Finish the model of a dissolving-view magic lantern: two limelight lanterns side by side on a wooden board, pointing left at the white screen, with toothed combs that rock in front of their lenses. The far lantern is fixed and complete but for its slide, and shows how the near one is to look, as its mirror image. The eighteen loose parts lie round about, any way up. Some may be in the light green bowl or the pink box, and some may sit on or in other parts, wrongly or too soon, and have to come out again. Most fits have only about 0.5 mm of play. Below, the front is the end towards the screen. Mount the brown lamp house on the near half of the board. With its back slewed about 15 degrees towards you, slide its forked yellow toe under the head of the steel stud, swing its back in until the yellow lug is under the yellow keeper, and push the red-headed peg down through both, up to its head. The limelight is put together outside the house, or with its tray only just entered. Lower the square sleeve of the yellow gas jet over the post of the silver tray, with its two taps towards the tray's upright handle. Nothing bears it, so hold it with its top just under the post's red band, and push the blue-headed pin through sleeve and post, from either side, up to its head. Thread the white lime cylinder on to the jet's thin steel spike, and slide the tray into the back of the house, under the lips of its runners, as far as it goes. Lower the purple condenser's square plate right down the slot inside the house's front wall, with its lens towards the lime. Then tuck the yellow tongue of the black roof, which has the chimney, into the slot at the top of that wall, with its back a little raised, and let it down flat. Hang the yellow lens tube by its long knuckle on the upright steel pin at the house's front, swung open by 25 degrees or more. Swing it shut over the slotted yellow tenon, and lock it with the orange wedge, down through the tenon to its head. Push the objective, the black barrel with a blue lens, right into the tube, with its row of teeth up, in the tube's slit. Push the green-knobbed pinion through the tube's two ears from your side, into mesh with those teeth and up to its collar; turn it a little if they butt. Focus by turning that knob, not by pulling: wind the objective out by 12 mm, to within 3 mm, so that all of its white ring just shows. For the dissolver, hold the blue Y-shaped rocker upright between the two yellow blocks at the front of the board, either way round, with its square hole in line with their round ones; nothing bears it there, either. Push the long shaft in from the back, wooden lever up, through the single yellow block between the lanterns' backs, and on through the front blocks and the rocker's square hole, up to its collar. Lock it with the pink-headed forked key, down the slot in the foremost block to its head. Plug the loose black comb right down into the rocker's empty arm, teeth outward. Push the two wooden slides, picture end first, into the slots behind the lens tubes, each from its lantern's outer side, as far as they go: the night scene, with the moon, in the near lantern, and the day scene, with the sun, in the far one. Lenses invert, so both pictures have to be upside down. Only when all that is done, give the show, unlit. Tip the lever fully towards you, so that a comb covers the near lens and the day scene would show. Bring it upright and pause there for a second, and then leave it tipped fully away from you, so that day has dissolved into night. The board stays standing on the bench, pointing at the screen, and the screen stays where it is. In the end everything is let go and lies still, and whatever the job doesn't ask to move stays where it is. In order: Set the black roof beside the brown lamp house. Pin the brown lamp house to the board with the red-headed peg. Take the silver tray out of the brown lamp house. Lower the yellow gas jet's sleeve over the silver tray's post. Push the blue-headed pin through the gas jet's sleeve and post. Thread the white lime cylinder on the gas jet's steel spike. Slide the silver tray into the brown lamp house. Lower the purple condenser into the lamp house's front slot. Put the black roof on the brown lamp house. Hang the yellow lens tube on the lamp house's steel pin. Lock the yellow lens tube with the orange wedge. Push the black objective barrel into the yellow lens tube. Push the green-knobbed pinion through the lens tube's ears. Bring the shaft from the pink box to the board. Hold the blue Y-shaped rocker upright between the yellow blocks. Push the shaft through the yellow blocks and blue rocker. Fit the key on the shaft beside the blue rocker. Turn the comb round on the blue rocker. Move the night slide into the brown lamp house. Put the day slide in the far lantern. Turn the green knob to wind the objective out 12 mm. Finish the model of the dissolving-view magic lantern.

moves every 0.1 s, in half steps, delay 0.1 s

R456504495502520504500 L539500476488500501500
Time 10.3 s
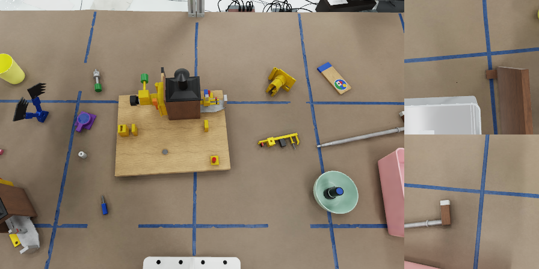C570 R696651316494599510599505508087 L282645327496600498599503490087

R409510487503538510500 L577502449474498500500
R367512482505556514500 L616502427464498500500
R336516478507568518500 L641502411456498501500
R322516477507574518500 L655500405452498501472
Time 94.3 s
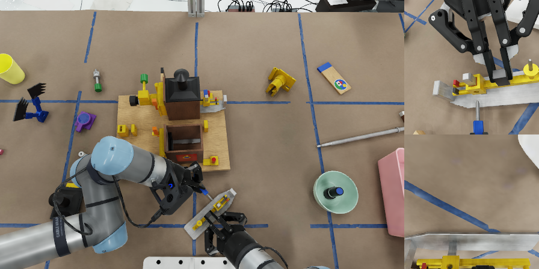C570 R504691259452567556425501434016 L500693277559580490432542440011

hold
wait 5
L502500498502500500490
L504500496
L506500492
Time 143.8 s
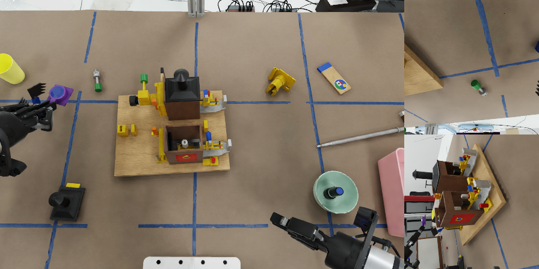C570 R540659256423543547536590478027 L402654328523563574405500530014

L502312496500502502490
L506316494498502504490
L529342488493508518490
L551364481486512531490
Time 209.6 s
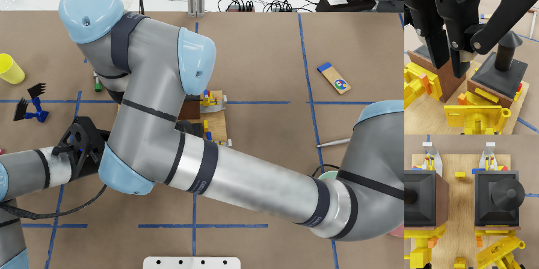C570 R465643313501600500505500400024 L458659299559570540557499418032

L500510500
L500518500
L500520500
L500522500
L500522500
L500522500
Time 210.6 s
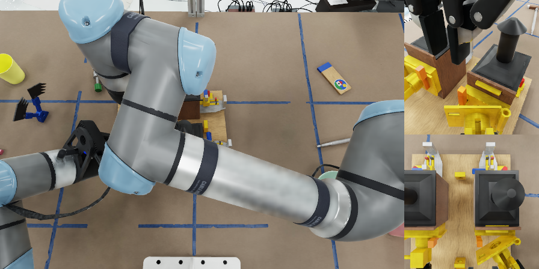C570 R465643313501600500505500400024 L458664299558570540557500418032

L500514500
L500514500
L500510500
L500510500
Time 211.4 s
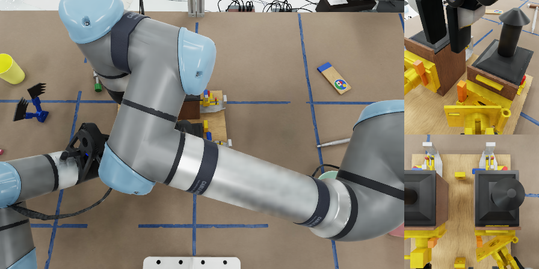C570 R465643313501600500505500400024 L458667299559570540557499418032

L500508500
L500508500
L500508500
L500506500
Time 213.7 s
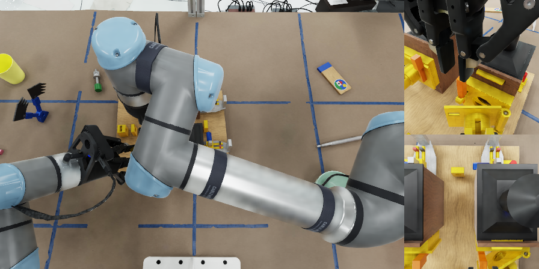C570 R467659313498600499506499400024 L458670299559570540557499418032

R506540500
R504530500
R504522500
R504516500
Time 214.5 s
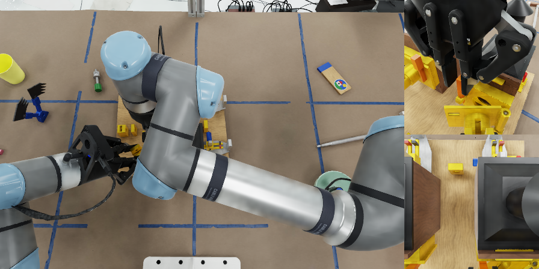C570 R468665313498600499506499400024 L458670299559570540557499418032

R504506500
R502502500500500500487
R502502500500500500490
R502502500500500500490
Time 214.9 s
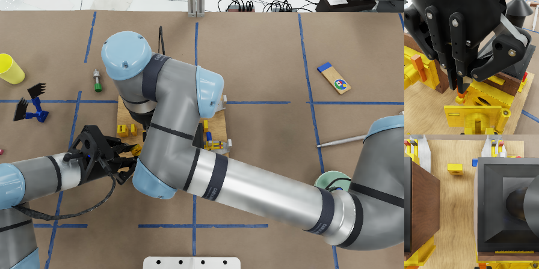C570 R468666313498600499506499400010 L458670299559570540557499418032

R502502500500500500490
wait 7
R502498500
R502494500504500498490
R500486500
R500478500
R500468500
R498458500
R496450500
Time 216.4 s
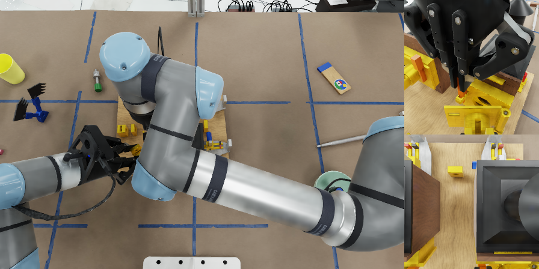C570 R468665313500600500506500400010 L458670299559570540557499418032

R496446502
R494444502
R494444502
R494456502
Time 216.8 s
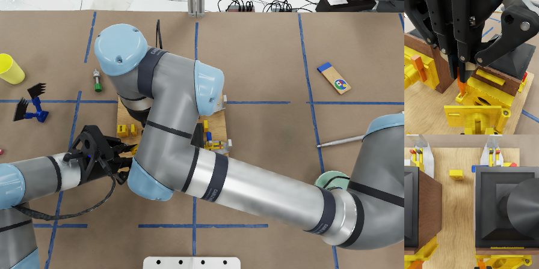C570 R469660313500600500506500400010 L458670299559570540557499418032

R494466502
R494476502
R494482502
R494486502
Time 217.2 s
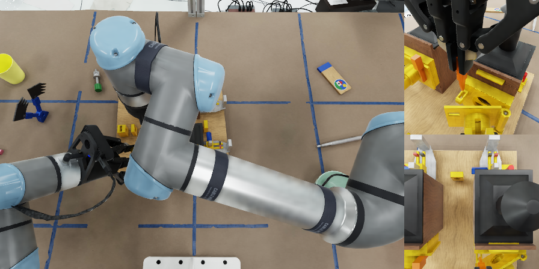C570 R468656313500600500506500400010 L458670299559570540557499418032

R496488502
R496492502
R498496500
hold
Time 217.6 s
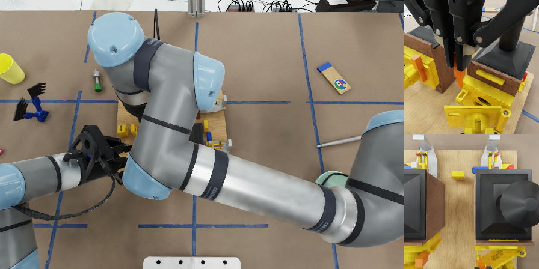C570 R468655313499600500506500400010 L458670299559570540557499418032

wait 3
L502502504500510500490
L502502508500520500490
L505502512500530500490
L505502514500536500490
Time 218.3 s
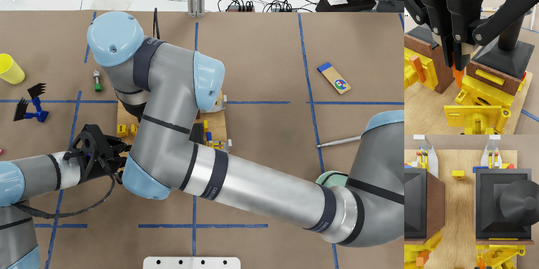C570 R468654313499600500506500400010 L458670299560570539556499417032

L505500510500530500490
L505500510500528500490
L505500510500528500490
L504500508500522500490
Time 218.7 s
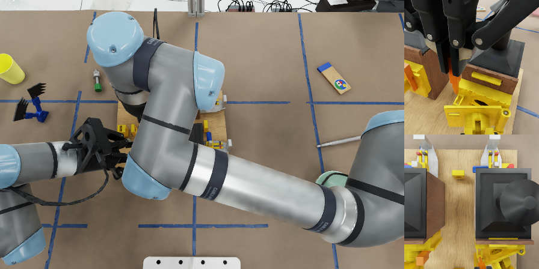C570 R468654313499600500506500400010 L459670301565570530543499410032

L504500508500522500490
L504500508500522500490
L504500506500520500490
L504500506500520500490
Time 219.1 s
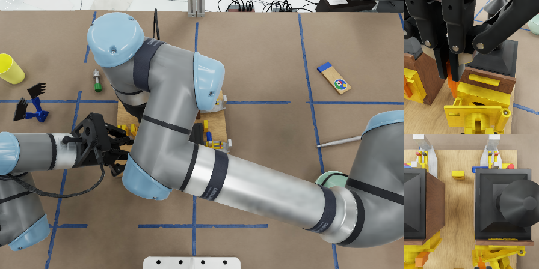C570 R468655313499600500506500400010 L460670302567570524534499406032

L504500506500520500490
L504500506500520500490
L504500504500516500490
L504500504500516500490
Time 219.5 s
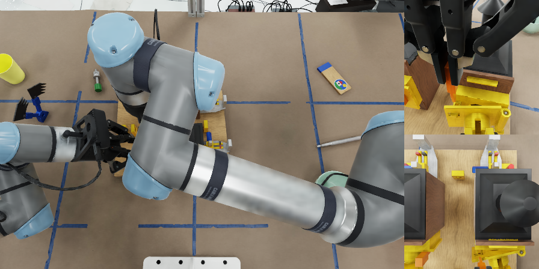C570 R468655313499600500506500400010 L460670303569570518526499404032

L504500504500516500490
L504500504500516500490
L504500504500516500490
L504500504500516500490
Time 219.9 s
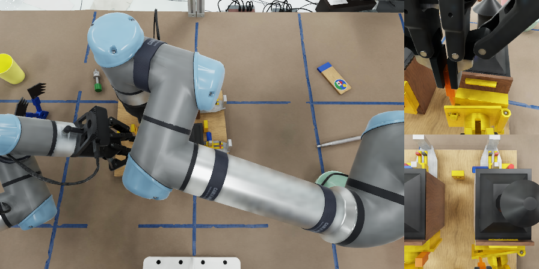C570 R468655313499600500506500400010 L461670303570570514520499402032

L504500504500518500490
L504500504500518500490
L504500504500518500490
L506500504500518500490
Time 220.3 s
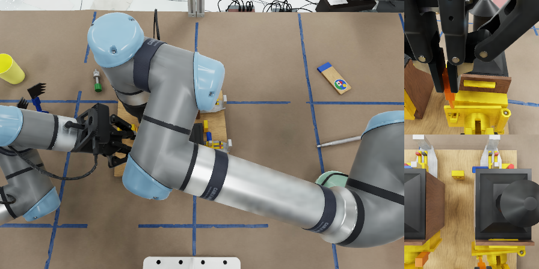C570 R468655313499600500506500400010 L461670304571570509513499401032

L504500504500516500490
L504500502500510500490
L502500502500506500490
hold
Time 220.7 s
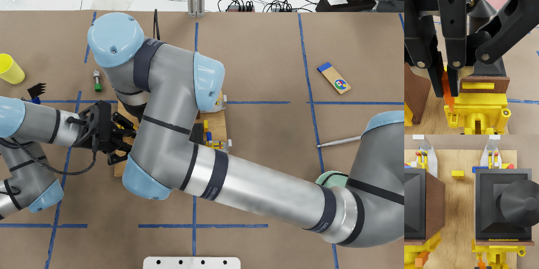C570 R468655313499600500506500400010 L462670304571570504507499400032

hold
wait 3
R500500500500502498490
R500502500
R500504500500500496490
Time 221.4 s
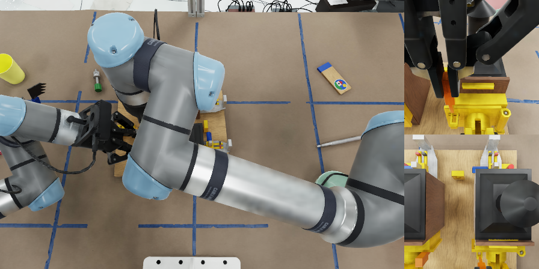C570 R468655313499600500506500400010 L462670304571570504506499400032

R498506500
R498506500
R498508498500500496490
R498508498
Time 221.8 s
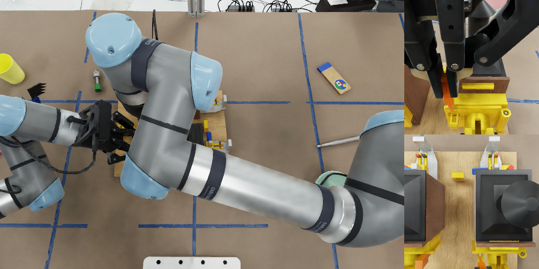C570 R468655313501600500505500400010 L462670304571570504506499400032

R500508498
R500508498500500496490
R500508498
R498508498500498496490
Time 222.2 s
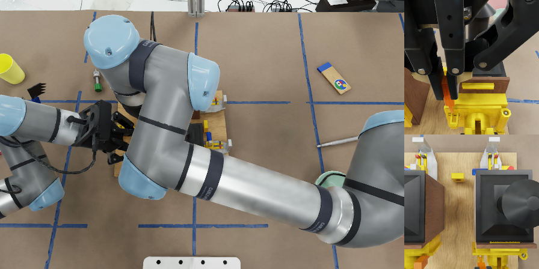C570 R468656313502600500505500400010 L462670304571570504506499400032

R498508498
R498508498
R498508498500500498490
R498510498
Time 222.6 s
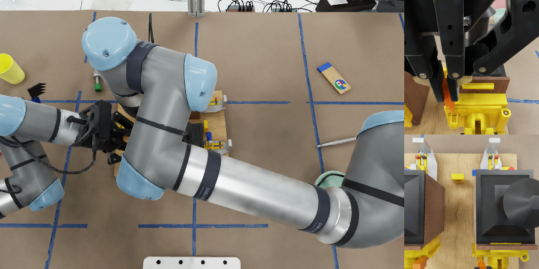C570 R468657313504600500505500400010 L462670304571570504506499400032

R498510498
R498508498
R498508498
R498508498
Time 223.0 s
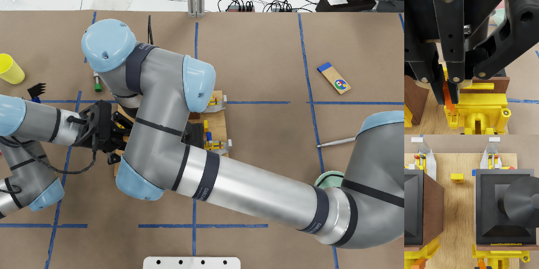C570 R468658313504600500505500400010 L462670304571570504506499400032

R498508498
R500510498
R500508498
R500510498
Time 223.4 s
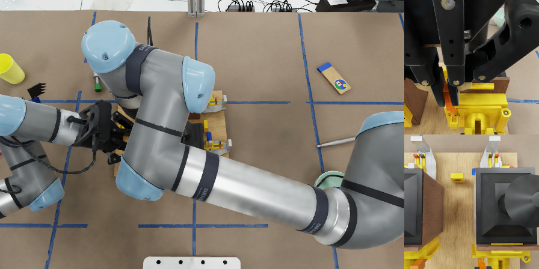C570 R468659313504600500505500400010 L462670304571570504506499400032

R502512498
R502512498
R502512498
R502510498
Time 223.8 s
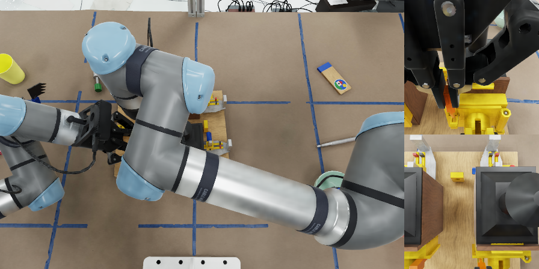C570 R468660313504600500505500400010 L462670304571570504506499400032

R502510498
R502508500
R502508500
R504508500
R504508500
R502506500
R502504500
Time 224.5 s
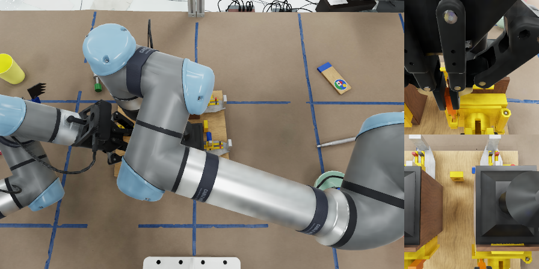C570 R468660313504600500505500400010 L462670304571570504506499400032

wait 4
R500504498
R500508498
R500510498
R500512500
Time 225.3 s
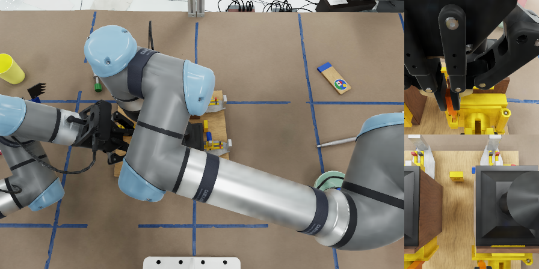C570 R468661313504600500505500400010 L462670304571570504506499400032

R500512500
R500512500
R500510500
R500510500
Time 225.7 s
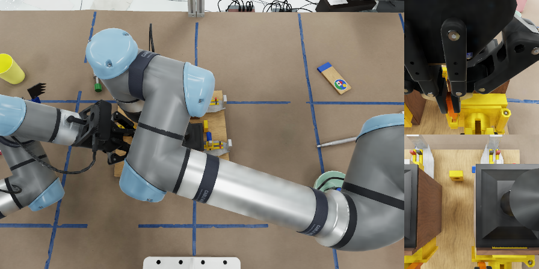C570 R468662313504600500505500400010 L462670304571570504506499400032

R500508500
R500508500
R500508500
R500508500
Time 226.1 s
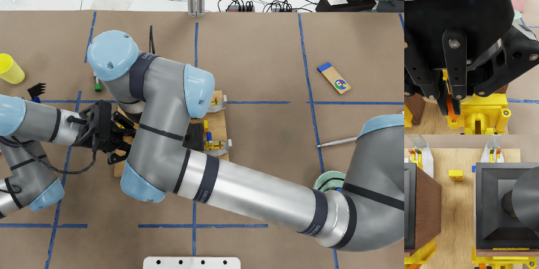C570 R468664313504600500505500400010 L462670304571570504506499400032

R500508500
R500508500
R500508500
R500508500
